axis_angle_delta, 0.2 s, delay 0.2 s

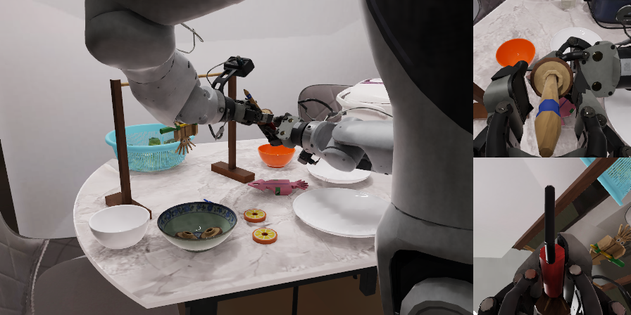R 490 -128 165, 100 5 -1, -4 74 -67, 7. L 459 -90 201, 3 -96 -26, -100 -3 -1, 44. Camera -193 560 407, 71 -63 -32, -66 -75 0

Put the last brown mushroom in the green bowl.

right position: 0.0 0.0 0.0; rotation: -0.35 0.19 -0.92 0.1; gripper: 0.0
left position: -0.1 4.4 5.1; rotation: -0.32 -0.90 -0.29 0.2; gripper: 3.4
